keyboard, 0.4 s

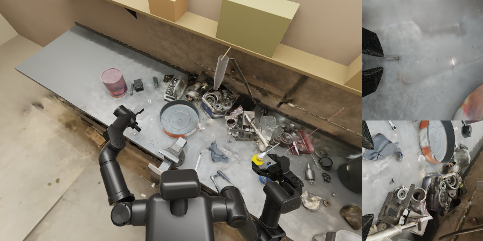R 425 1019 334, -30 58 76, 92 -5 40, 95. L -347 1266 638, 10 99 13, 74 1 -67, 19. Camera 1302, -1 87 49, 100 1 0

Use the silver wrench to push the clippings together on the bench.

L> d56 r27 s18 i1 q4 l1 z8
